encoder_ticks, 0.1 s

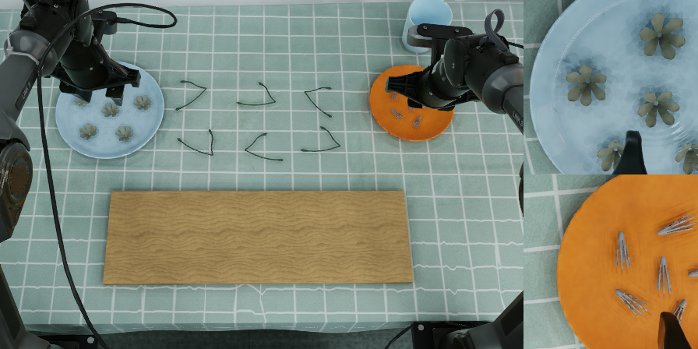R joints 5 109 -69 -4 40 10, 400 -281 70, 28 -4 -96, -15 -99 0, 19. L joints -7 122 -93 0 66 -2, 417 236 70, 1 0 -100, -14 -99 0, 45. Camera -2 10 847, 34 -3 -94, -3 -100 2
2103,3290,1266,2001,2504,2158,19,1965,3439,992,2048,2799,2023,45

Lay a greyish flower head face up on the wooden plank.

2103,3290,1266,2001,2504,2159,19,1966,3452,1008,2048,2772,2024,44
